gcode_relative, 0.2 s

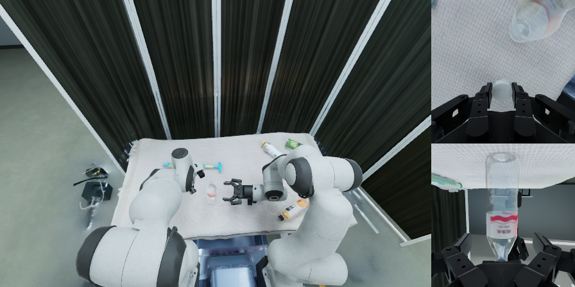R 361 24 131, 8 99 -7, -100 7 -2, 85. L 355 209 167, 0 -1 -100, -85 -53 1, 28. Camera -109 43 1116, 64 3 -77, 2 -100 -2

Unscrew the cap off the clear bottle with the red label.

T1 G91 G1 X-5.5 Y-29.7 Z-0.3 A-6.1 B-1.4 C2.1 S84.5
T2 G91 G1 X-2.5 Y19.9 Z-21.2 A0.4 B-0.2 C-3.9 S0.2
